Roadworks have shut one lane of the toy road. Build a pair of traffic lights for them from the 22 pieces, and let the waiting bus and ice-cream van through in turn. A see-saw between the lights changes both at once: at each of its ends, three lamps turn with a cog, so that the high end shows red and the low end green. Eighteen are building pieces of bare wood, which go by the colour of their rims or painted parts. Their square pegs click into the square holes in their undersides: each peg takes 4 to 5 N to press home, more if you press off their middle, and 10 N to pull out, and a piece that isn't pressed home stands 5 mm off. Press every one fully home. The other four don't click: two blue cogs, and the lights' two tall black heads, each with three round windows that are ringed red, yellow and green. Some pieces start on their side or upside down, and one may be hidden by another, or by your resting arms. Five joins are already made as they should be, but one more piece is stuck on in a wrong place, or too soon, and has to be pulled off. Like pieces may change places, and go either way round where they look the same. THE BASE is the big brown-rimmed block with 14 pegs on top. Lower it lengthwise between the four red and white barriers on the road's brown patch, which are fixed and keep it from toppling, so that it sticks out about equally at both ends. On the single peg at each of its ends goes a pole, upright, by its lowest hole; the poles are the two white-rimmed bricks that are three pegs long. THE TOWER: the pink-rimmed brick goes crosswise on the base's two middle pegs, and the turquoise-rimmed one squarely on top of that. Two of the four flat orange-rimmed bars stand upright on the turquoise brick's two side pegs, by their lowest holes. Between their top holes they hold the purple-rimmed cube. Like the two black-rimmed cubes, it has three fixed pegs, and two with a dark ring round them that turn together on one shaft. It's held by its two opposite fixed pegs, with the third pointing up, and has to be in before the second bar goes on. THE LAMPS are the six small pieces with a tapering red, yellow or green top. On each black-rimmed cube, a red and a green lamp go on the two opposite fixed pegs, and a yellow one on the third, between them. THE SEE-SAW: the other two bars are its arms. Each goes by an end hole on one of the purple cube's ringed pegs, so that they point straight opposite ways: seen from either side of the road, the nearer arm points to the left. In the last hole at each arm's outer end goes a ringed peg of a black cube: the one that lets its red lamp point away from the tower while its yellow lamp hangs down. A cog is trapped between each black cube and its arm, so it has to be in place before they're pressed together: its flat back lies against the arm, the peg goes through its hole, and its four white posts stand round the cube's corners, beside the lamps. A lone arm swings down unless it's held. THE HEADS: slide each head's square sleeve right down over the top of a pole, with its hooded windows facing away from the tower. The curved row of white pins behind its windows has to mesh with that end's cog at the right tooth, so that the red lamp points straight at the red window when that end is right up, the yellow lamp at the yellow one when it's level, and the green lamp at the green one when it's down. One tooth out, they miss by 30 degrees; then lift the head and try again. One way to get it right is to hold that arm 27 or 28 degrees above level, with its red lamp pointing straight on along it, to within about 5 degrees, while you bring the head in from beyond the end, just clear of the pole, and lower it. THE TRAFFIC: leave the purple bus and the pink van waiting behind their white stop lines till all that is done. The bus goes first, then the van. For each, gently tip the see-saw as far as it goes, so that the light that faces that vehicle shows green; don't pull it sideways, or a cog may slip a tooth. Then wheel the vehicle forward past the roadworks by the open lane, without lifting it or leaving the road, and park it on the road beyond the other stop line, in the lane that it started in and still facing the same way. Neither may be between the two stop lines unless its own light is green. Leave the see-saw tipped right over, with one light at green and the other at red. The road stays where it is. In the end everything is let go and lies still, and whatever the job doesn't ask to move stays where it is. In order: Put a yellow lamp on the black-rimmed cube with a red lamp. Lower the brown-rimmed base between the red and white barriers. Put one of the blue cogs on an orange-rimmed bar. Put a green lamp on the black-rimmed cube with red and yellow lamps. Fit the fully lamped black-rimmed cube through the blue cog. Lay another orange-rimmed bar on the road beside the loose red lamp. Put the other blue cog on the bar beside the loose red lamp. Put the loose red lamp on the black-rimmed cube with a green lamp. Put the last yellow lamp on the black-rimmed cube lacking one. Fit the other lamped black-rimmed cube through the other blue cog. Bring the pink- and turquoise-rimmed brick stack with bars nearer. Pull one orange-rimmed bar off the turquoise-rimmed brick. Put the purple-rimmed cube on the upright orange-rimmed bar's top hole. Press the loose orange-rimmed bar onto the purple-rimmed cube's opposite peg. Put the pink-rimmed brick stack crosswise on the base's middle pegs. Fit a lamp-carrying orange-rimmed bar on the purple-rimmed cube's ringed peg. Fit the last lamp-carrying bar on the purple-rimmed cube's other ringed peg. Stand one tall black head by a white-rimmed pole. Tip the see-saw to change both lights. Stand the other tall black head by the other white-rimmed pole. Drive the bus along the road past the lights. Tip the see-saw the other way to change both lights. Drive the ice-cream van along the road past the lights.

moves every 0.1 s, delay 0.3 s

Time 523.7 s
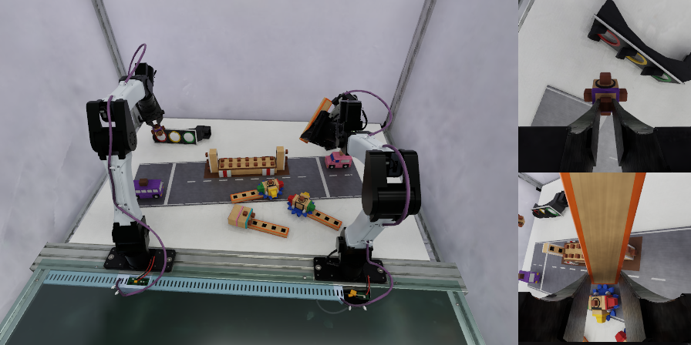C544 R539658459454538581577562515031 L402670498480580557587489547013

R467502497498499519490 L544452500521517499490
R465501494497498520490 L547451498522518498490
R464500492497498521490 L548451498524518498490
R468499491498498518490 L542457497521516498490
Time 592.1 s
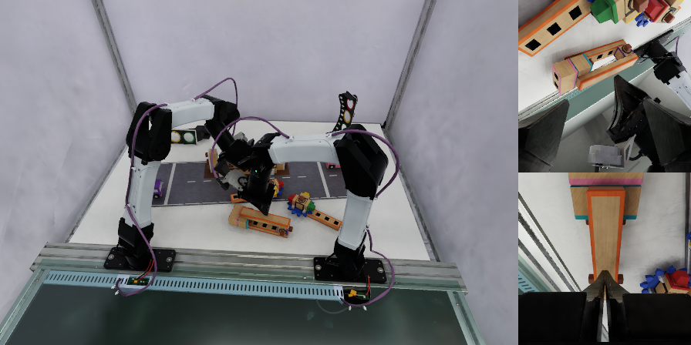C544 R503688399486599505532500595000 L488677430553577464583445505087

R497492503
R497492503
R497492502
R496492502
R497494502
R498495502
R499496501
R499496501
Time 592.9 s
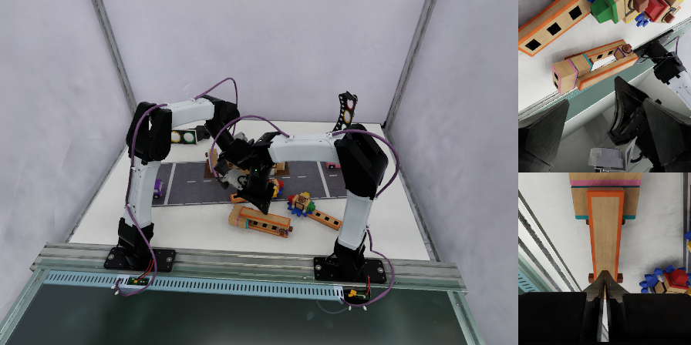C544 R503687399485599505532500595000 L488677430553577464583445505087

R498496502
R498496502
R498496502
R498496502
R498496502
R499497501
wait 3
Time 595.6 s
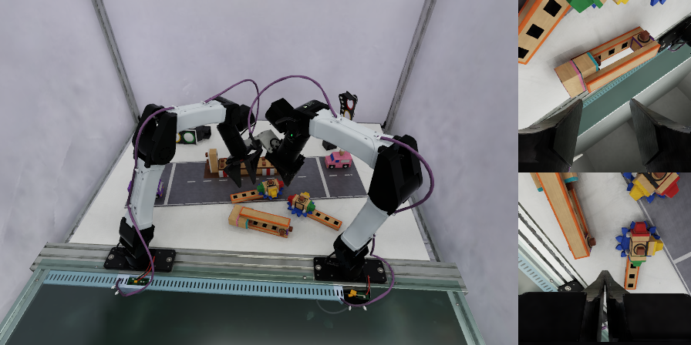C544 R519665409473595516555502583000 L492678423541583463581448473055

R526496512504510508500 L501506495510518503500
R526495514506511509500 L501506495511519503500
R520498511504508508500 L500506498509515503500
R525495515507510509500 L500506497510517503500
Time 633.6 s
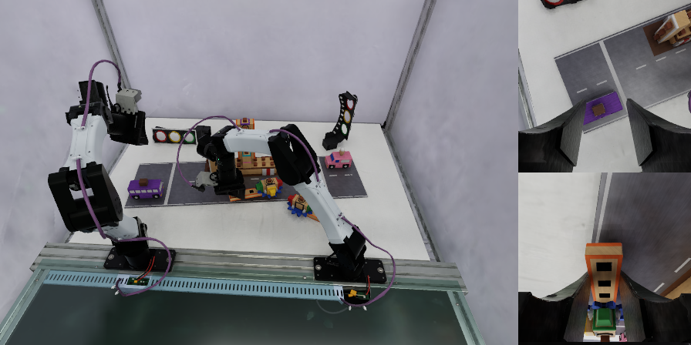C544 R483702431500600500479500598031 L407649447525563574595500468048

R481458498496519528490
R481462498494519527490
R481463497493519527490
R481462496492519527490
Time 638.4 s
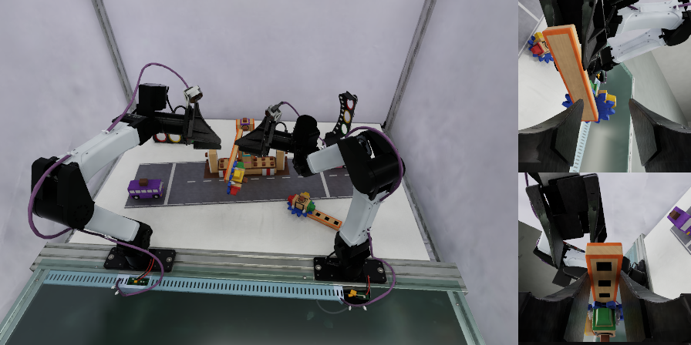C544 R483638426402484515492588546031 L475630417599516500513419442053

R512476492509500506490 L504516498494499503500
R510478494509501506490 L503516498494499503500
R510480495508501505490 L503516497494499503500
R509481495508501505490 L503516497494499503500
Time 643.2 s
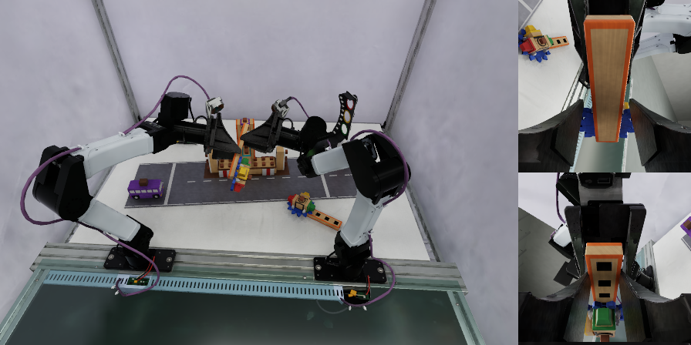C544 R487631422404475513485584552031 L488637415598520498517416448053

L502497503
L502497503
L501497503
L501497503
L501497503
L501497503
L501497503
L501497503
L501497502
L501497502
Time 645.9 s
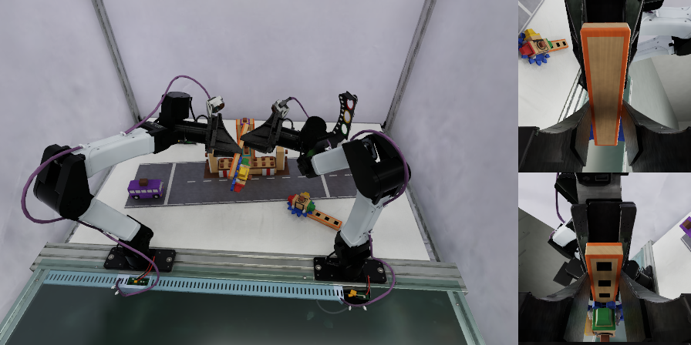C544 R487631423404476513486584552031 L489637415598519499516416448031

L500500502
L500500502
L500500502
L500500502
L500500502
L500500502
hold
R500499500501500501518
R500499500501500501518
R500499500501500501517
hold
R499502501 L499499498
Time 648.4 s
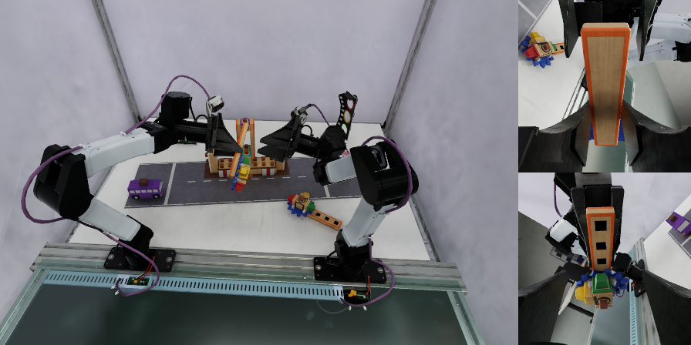C544 R502636421404479519492584554087 L489637416598520501517417446031

R523550499508499477500 L504553507513489523490
R522542499510496479500 L498554510514488524490
R521531499512494481500 L493552511516489525490
R519514501516491484500 L487549512517490525490
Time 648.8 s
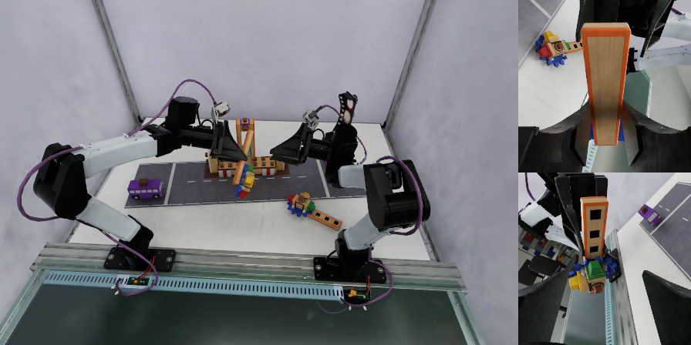C544 R510644419403493524510577563087 L492644415596528506526425439031

R518504500518489486500 L484545511518491525490
R516494499519488489500 L481540512519492525490
R514488499518487491500 L478536511520494525490
R510483502517486494500 L475529513521495524490
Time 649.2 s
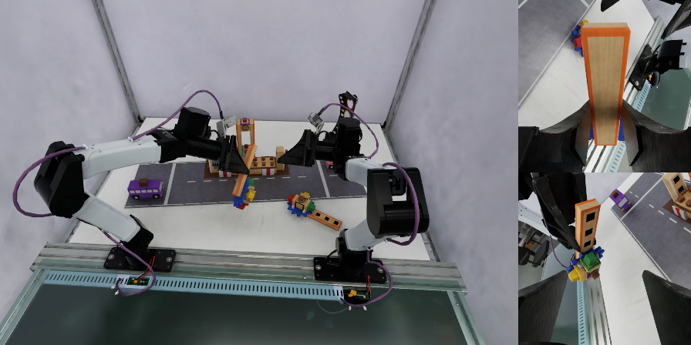C544 R516651422403507525523567570087 L492656416589543517542440432031

R507477504517485496500 L473525514521496523490
R504474508517485498500 L471520517522499522490
R501471511517485499500 L470515519523501521490
R498473516516486501500 L470507523524504518490
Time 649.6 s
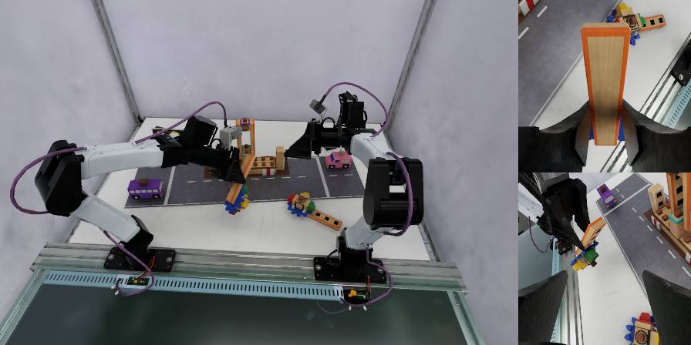C544 R521646427404515522527546584087 L488666418577557529555463425031

R494474520515486502500 L472502526525505517490
R493482510509488503500 L478499521519504512490
R489487513508489503500 L481495524519503511490
R485490515507488503500 L484492526520502510490
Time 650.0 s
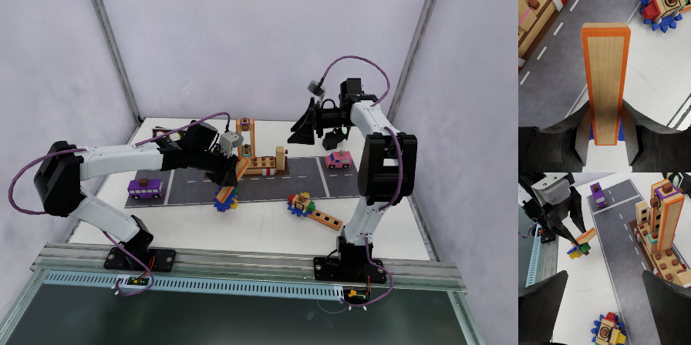C544 R523638436403519516521526594087 L482672422567563539558489419031

R483490517507489503500 L487489525519502509490
R480497522506489502500 L490486526520501508490
R479505522504490501500 L492484527520500507490
R478506525504491500500 L493482528521499506490
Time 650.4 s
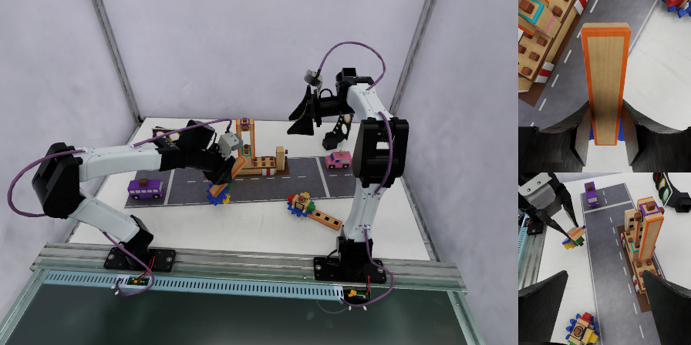C544 R522635445403521511514513598087 L477672427563564545552509415031

R476512527503491499500 L496480529522498506490
R475517525502492499500 L498479530523497506490
R477516521501493499500 L499481528521496506490
R477518518500494499500 L503480529524495507490
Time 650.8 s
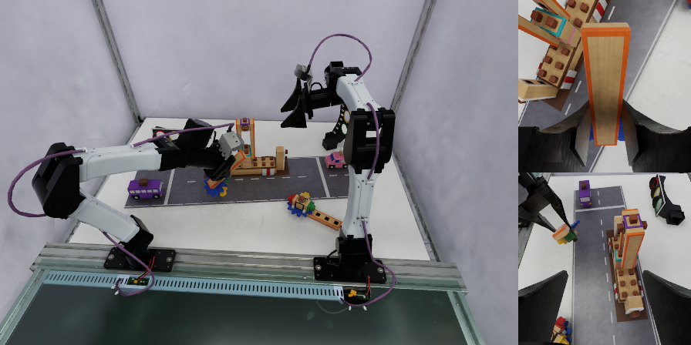C544 R517637457403523505505503600087 L476669432560559553547528416031

R476518519500495499500 L506478528526495508490
R476516516500496500500 L509474528529494508490
R476514513500496500500 L509472528530492507490
R478509507499497501500 L507471526530490506490
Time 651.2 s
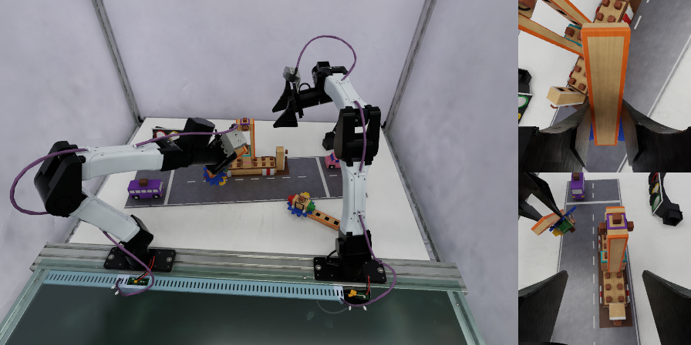C544 R511643466404527501501500600087 L476665439557552564545545423031

R479504503499497502500 L506470523529489505490
R480502500498498503500 L504471519527488504490
R480503497497498503500 L502472516525488503490
R482505494496498502500 L499475512522487502490
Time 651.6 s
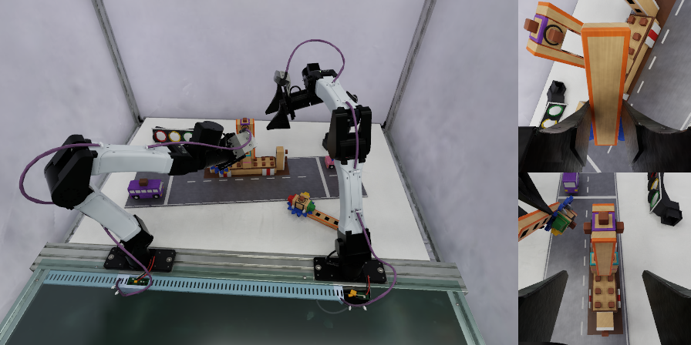C544 R506648471404530499499498600087 L481661445552539576542566437031

R485500493497498502500 L497479509520487501490
R489495492498497503500 L495482507518487500490
R493493491498497503500 L494486505516488500490
R495493490497497503500 L492488505515488502490
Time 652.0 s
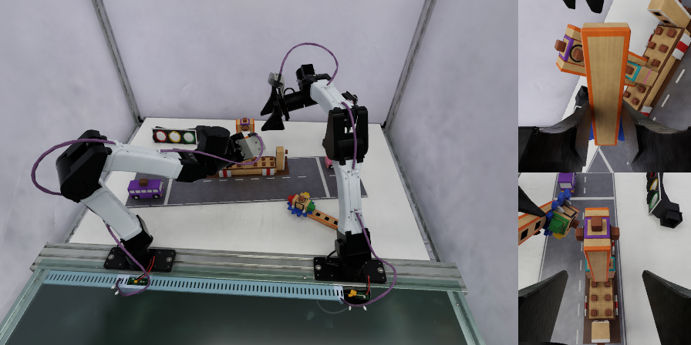C544 R501651473405530500499499600087 L484657448546524585541579455031

R495494489497497503500 L490489506515487504490
R495494489497497503500 L488490507515487508490
R495494489498497503500 L485492507515486512490
R495494489497497503500 L483493507514486516490
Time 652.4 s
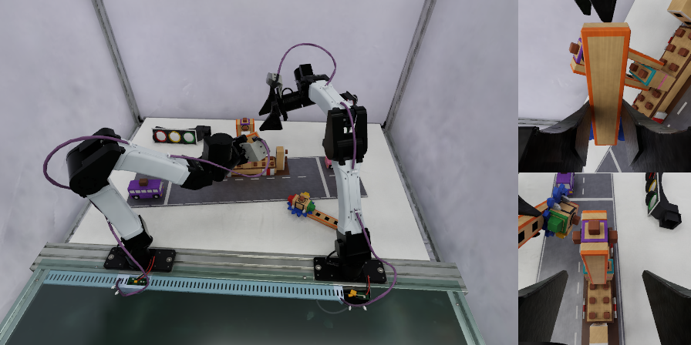C544 R500651473405530500499498600087 L484655449540514591541586469031

R495494488497497502500 L481493507514486519490
R495492488498497502500 L481493506512486521490
R495492488498497503500 L480494505511486523490
R495492488498497503500 L480494506509487522490
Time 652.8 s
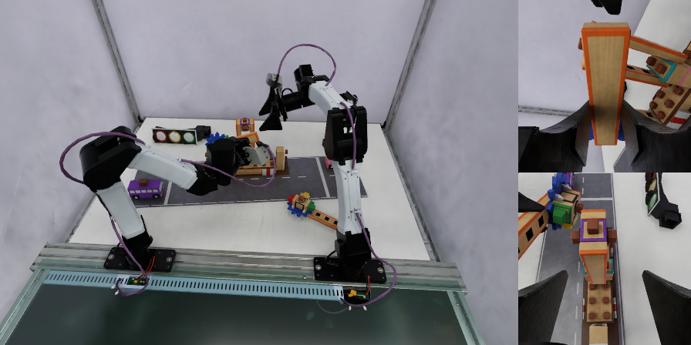C544 R500651473404530500500498600087 L483655451531507595534592482031

R495492488498497503500 L481495508508488521490
R495490488498496503500 L484496510505490515490
R495489487498496503500 L486497512504492510490
R495489487498496503500 L487497513502493506490
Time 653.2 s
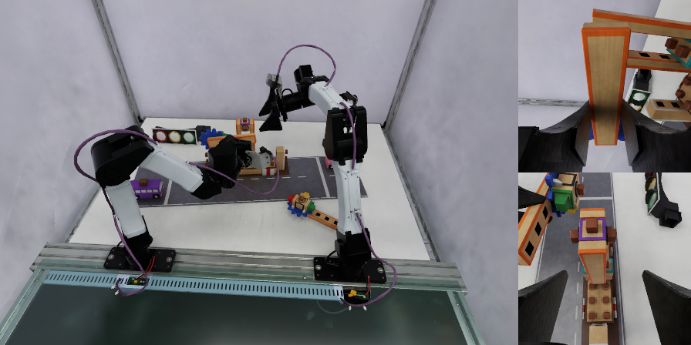C544 R500652474405530500500499600087 L479655453521502598512599496031

R495489487498496503500 L490496512502494503490
R495489487498496503500 L493496509502495501490
R495489488498496503500 L495495510502496500490
R495489488498496503500 L496494511501496499490
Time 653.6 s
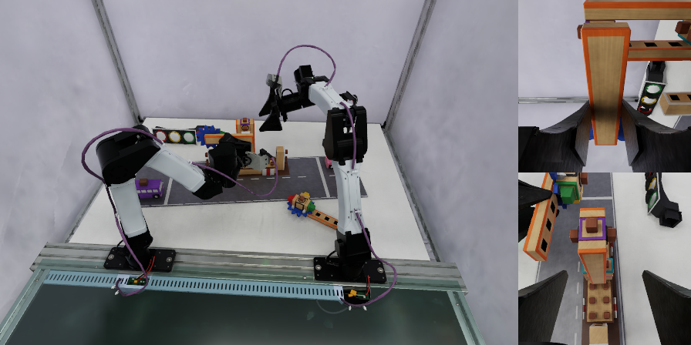C544 R500652474405530500500499600087 L477655456517501599501600499031

R495489488498496503500 L496493511501497498490
R495489488498496503500 L498492509502497498490
R495489488499496503500 L501492507502498498490
R495489489499497503500 L502491506502498498490
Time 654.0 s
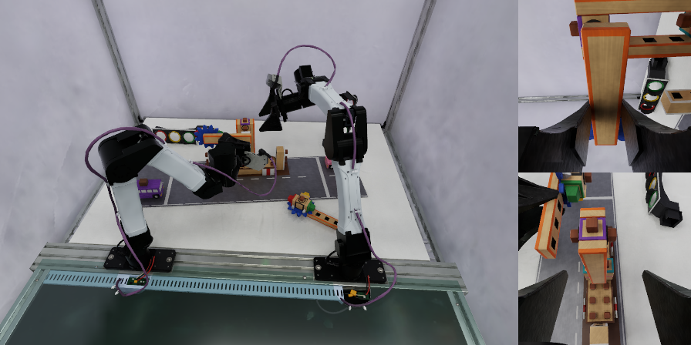C544 R500652474405530500500499600087 L475656457515501599498600499031

R495490490500497503500 L501490505502498497490
R495490490500497503500 L501489505502498496490
R496490490500497503500 L501489505502498496490
R496490490500497503500 L501488505502498497490
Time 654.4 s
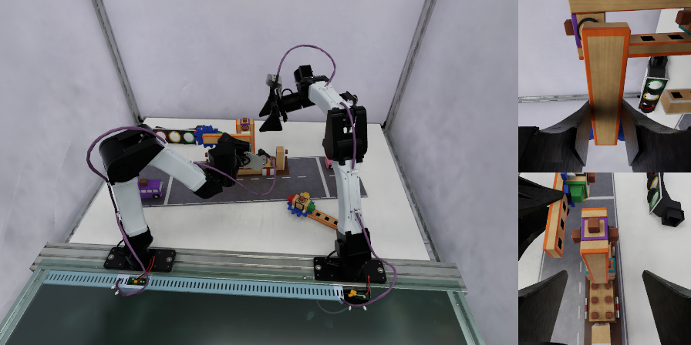C544 R500652473405530500500501600087 L475657458514501599497600499031

R496490490500497503500 L501489505502498497490
R496490490500497503500 L501488505502498497490
R496490490500497503500 L501489505502498497490
R496490491500497503500 L501489505502498497490
R497493492499497503500 L501489505502498496490
R498497493498497502500 L501489505502498496490
R499500495498498502500 L501489505502498497490
R499500496498498502500 L501489505502498497490
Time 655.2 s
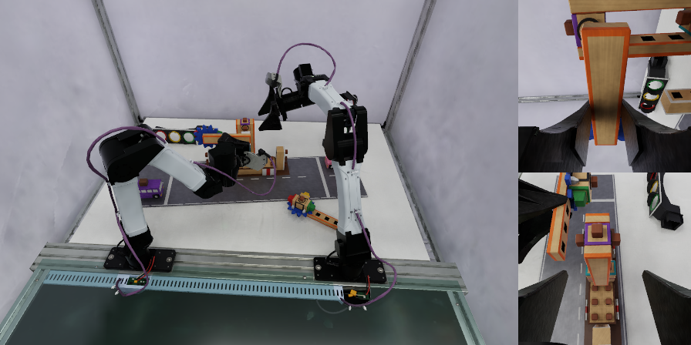C544 R500650472404530500499499600087 L475657458514501599497600499031

R499499497 L501489505502498497490
R499500497 L501489505502498497490
R499500498 L501489505502498497490
R499500498 L501489505502498497490
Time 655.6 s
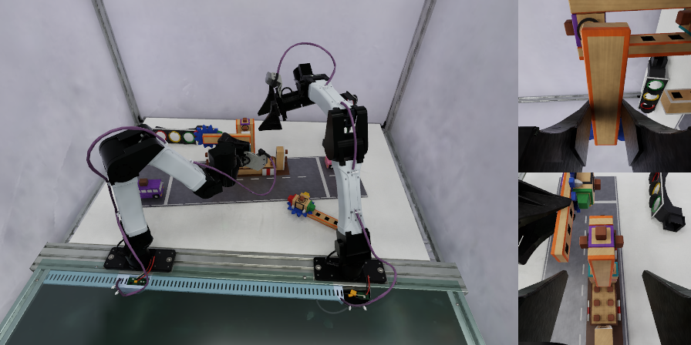C544 R499650471404529499498500600087 L475657458514501599497600499031

R499500498 L501489505502498496490
R499500498 L501489505502498496490
R499500498 L500491505502498497490
R499500498 L499493504
L499494504
L499494504
L499494504
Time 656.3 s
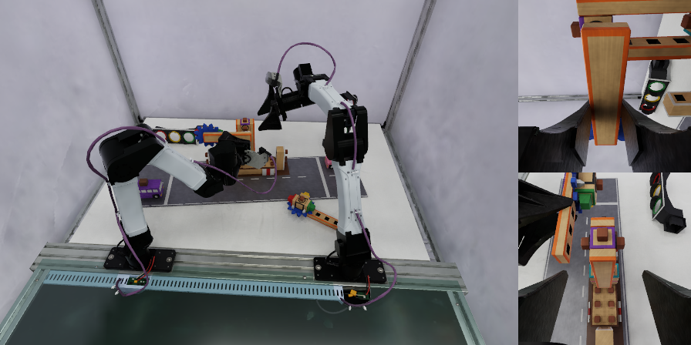C544 R499649471404528498498500600087 L475655459514500599499600500031

R500502501 L499493504501498498490
R500502501 L499491505501498497490
R500502501 L498491505501498497490
R500502501 L498492505501498498490
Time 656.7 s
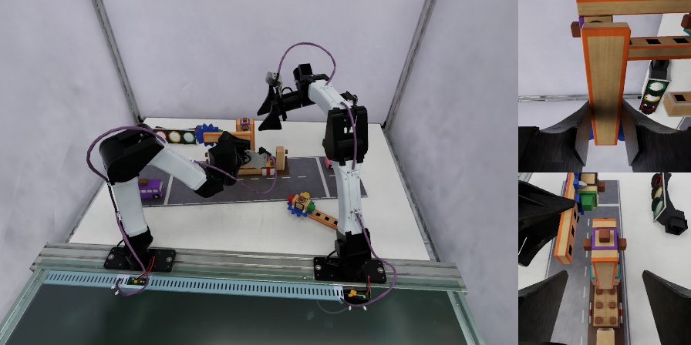C544 R499649470404527497497500600087 L475655459514500599499600500031

R500502501 L498494504
R500502501 L498495503
R500502501 L499498501
R500502501 L500501499500500500490
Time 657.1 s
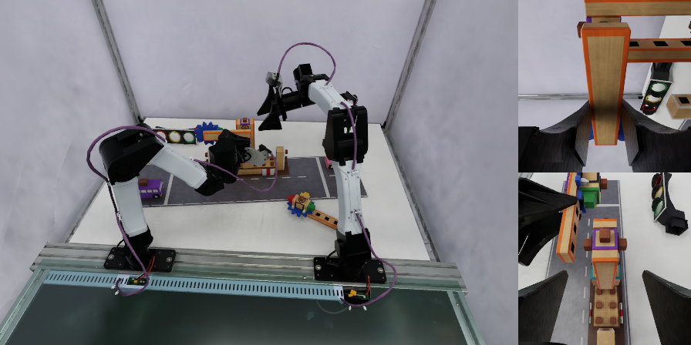C544 R499649470404527497497500600087 L475654460513499599500600501031

R500502501 L500501499
R500502501
R500502501
R500502501
R500502501 L499502499
R500502501 L499502499
R500502501 L499502499
R500502501 L499502499
R500502501 L499503499
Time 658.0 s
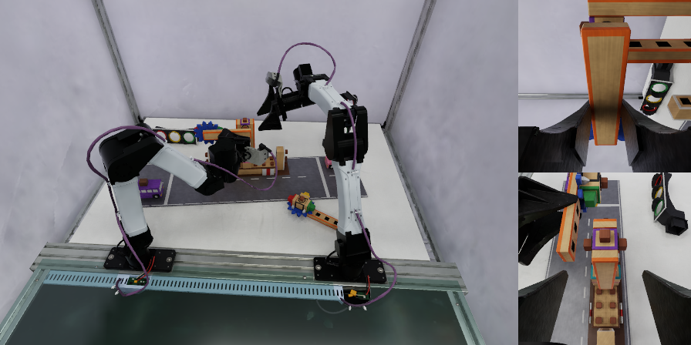C544 R499649470404527497497500600087 L475653460513499599501600501031

R500502501 L499503499
R500502501 L499503499
L500503499
L499503499
L499503499
L499503499
L499503499
L499503499
L499503499
L499503499
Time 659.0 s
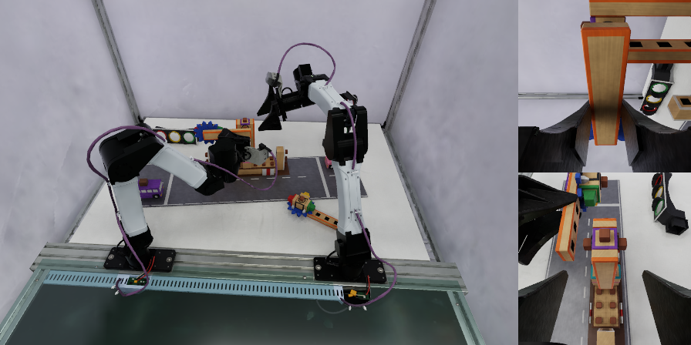C544 R499649470404527497497501600087 L475653460513498599501600501031

L499503499
L499502499
hold
hold
hold
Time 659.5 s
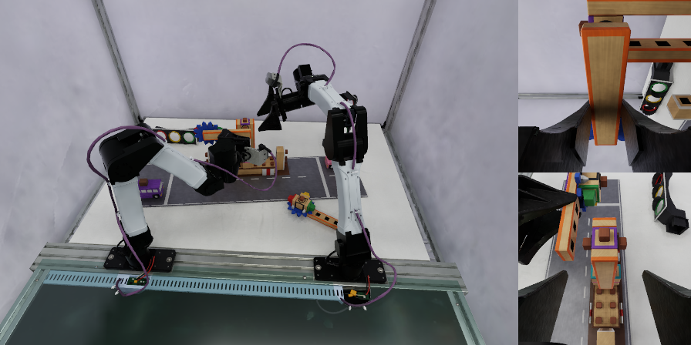C544 R499650470404527497497501600087 L475654460513499599501600501031

L499500502
L499500504
L499499505
L499499506
L498499508501499500490
L499498509
L500498508
L501495506
L501492505
L501492504
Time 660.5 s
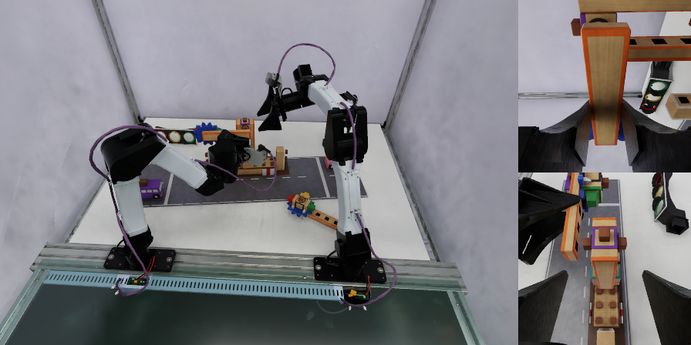C544 R499650470404527497497501600087 L474655461512500599499600501031

L501492504
L501492504
L501492504
L501492504
L501492504
L502492503
L503493502
L503494501
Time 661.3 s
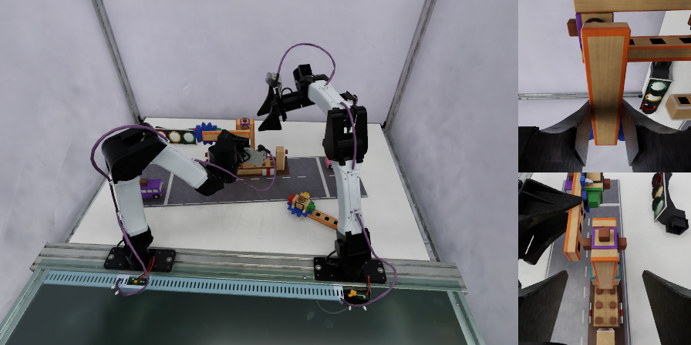C544 R499649470404527497497501600087 L474656461512500599499600501031

L502495501
L502496501
L502496501
L502496501
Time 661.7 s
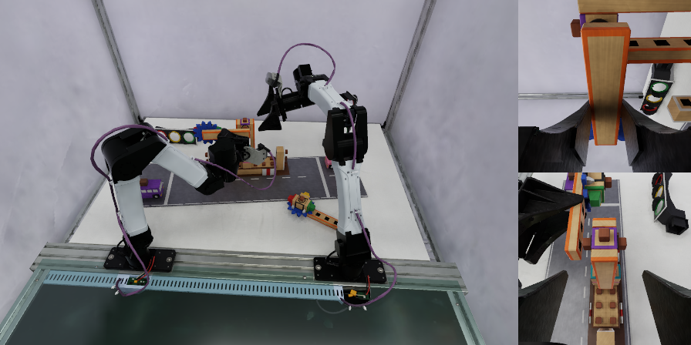C544 R499649470404527497497501600087 L474655462512499599500600501031

L502496501
L502496501
L501496501
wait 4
L499500501
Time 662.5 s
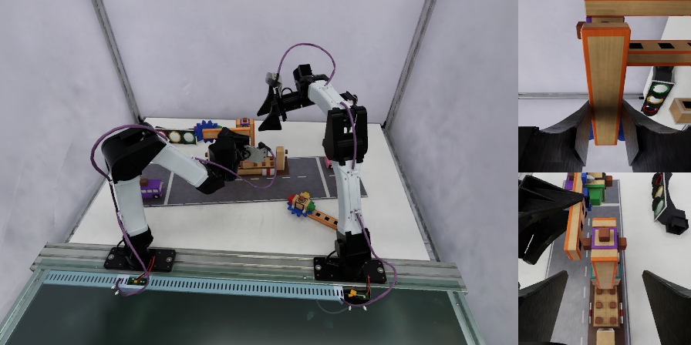C544 R499649470404527497497501600087 L475654462512498599501600502031

L499500502
L499500503500499500490
L500500503
L500500504
L500502503
L500503502
L500504501
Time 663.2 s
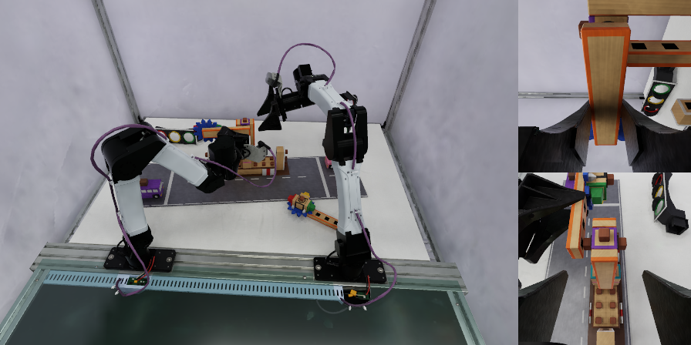C544 R499649470404527497497501600087 L474653463512498599501600502031

L500504501
L500504501
L500504501
L500504501
L500503501
L499502501
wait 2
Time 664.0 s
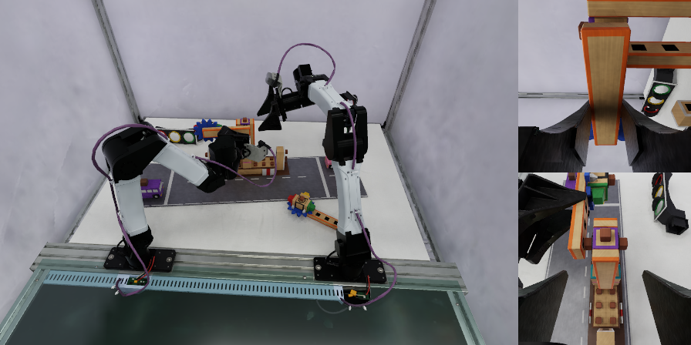C544 R499649470404527497497501600087 L474653464511498599501600502031

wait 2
R498500497
R496501494
R493502493
R490503492
R487499492
R486496493
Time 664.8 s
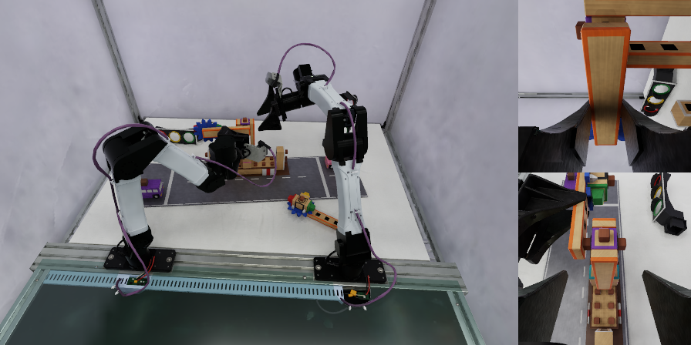C544 R499649471404527497497500600088 L474654464511498599501600502031

R486496494
R486497495
R486499496
R487499496500503498500
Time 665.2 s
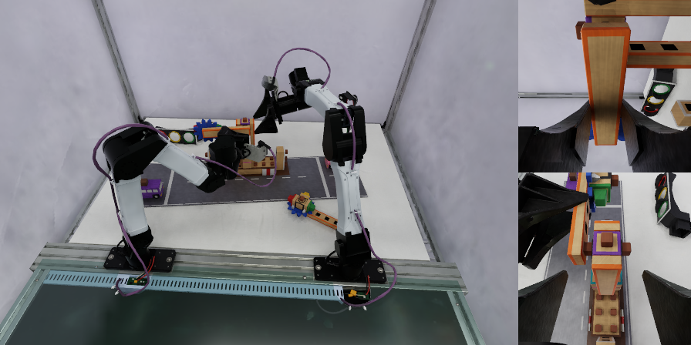C544 R495652470404526495495501600088 L474654464511498599501600502031

R490500497500503497500
R491498497501503497500
R492498498501503497500
R492499498501503498500
